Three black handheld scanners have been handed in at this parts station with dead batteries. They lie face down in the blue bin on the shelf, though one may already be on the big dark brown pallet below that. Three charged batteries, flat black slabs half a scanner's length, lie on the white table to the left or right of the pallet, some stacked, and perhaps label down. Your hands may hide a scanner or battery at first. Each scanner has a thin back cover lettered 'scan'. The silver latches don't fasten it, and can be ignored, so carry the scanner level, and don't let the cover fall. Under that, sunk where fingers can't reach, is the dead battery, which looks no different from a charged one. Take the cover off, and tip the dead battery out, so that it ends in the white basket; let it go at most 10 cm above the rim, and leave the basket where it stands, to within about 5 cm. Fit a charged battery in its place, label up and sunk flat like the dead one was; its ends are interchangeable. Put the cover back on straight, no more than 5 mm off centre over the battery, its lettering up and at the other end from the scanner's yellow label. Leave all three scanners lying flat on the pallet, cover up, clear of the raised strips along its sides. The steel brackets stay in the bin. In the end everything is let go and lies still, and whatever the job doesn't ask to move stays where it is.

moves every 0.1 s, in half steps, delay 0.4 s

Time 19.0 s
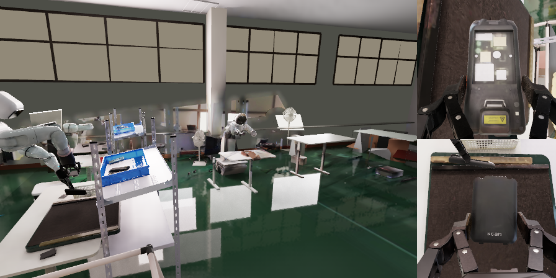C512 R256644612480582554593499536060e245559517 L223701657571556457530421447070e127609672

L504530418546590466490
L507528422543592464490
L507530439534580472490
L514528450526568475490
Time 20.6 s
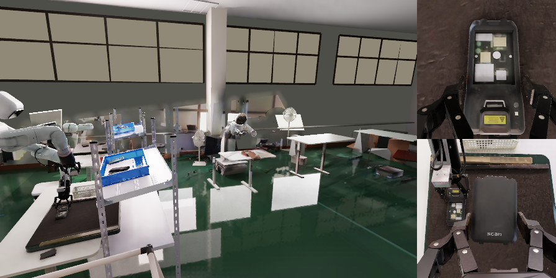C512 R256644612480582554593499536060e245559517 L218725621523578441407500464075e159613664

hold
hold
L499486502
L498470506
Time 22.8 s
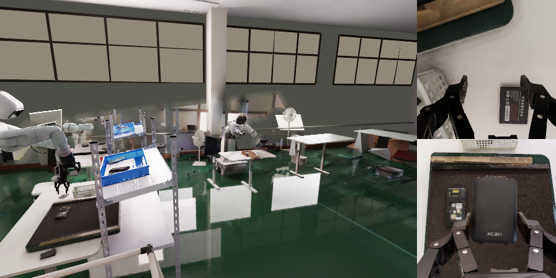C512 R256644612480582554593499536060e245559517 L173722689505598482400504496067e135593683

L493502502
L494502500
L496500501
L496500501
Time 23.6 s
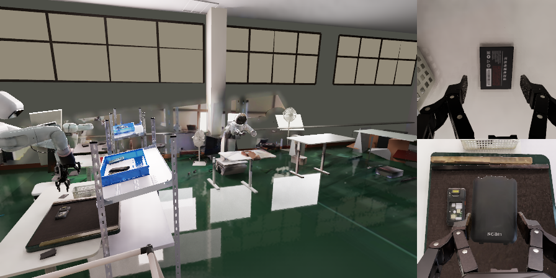C512 R256644612480582554593499536060e245559517 L166724703501600492400500497067e134592683

hold
L497520501
L494540500
L494550498
L500548494
L504534495
L505522493
L505510498500500500494
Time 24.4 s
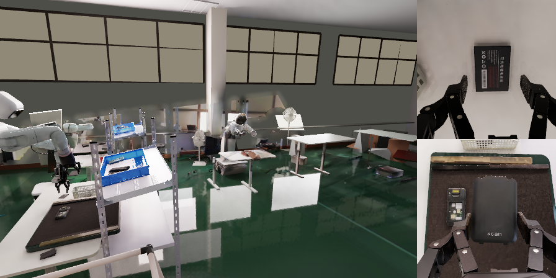C512 R256644612480582554593499536060e245559517 L164729703500600492400500497067e136595682

L506502500500500500494
L506500500
hold
hold
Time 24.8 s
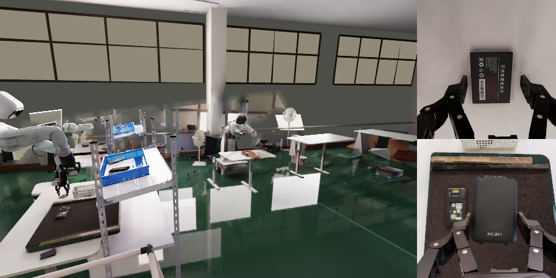C512 R256644612480582554593499536060e245559517 L163735703500600491400500497066e139599679

hold
L500500500500500500493
L500500500500500500493
L500500500500500500479
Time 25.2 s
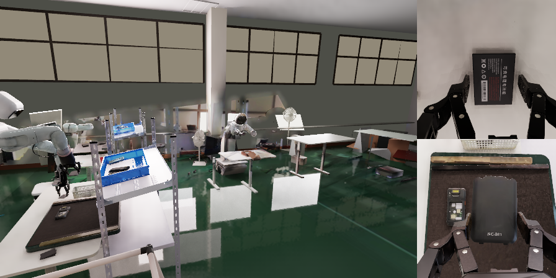C512 R256644612480582554593499536059e245559517 L164735703500600491400500497062e140600679

L500500500500500500482
L499500502500500500488
L498500499500500500487
L500500500500500500487
hold
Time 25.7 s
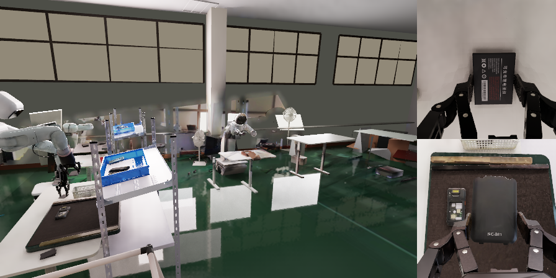C512 R256644612480582554593499536059e245559517 L164735703500600491400500497052e140600679

hold
hold
hold
L500488500
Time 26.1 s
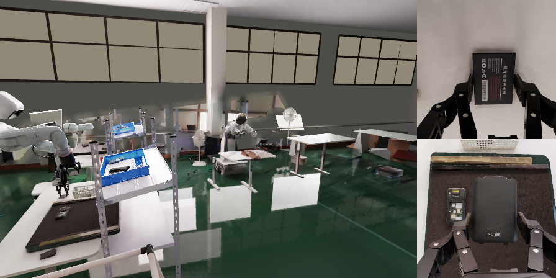C512 R256644612480582554593499536059e245559517 L164735703500600491400500497052e140600679

L500476500
L503454492498500499490
L505438487497498501490
L526440456495496502490
L551446429491492501490
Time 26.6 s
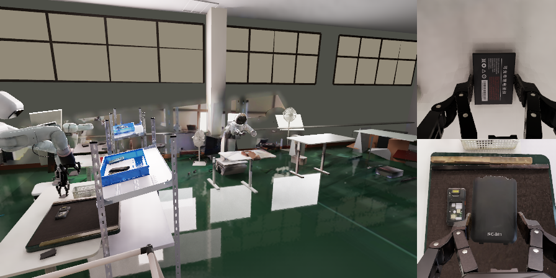C512 R256644612480582554593499536059e245559517 L165734702500600491400500496052e139598680

L575460399489494500490
L577470392489494500490
L583478381488496498490
L583480381490494498490
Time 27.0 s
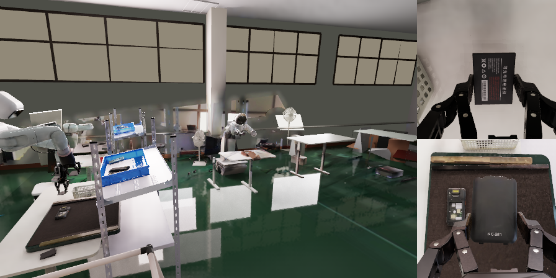C512 R256644612480582554593499536059e245559517 L168723695499599488400498491052e135593683

L581482380489494500490
L583482377489496500490
L583484377490496498490
L583486375490496498490
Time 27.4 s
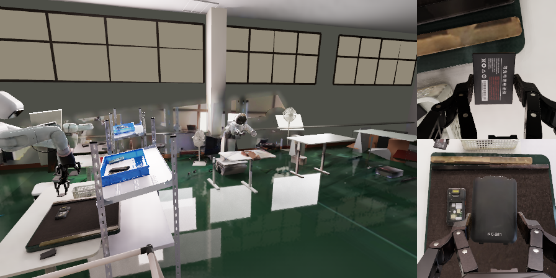C512 R256644612480582554593499536059e245559517 L182718674499598481402496483052e141593682

L580488373492494499490
L580490372492494499490
L577496375490496498490
L572504382492496499490
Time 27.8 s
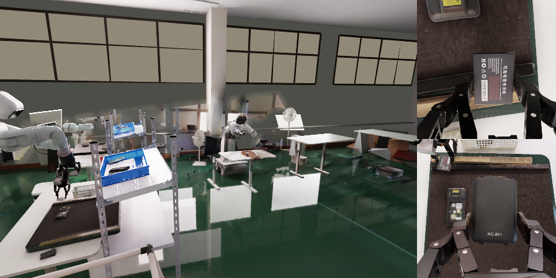C512 R256644612480582554593499536059e245559517 L197715651500597474403493476052e152598678

L559512400494494500490
L551514412492496497490
L528508451
L507504481
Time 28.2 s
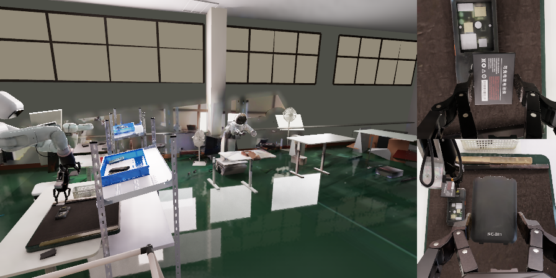C512 R256644612480582554593499536059e245559517 L210714630501595470405492471052e163602672

L499502497
hold
hold
hold
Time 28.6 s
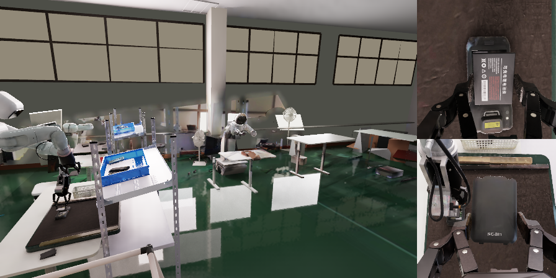C512 R256644612480582554593499536059e245559517 L220716614503594466406491468052e172606664

hold
L500506494497500501490
L502512490495500502490
L502518490
L505520493
L503518497
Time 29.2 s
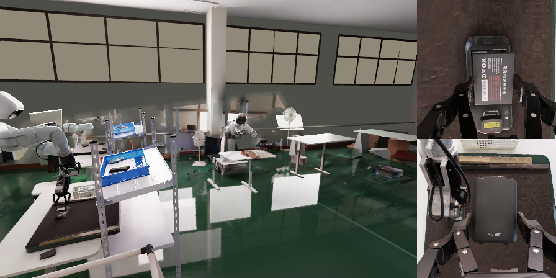C512 R256644612480582554593499536059e245559517 L220717615503594466406491468052e172606663

L502514501
L503508503
L504502506
L504502506501498496490
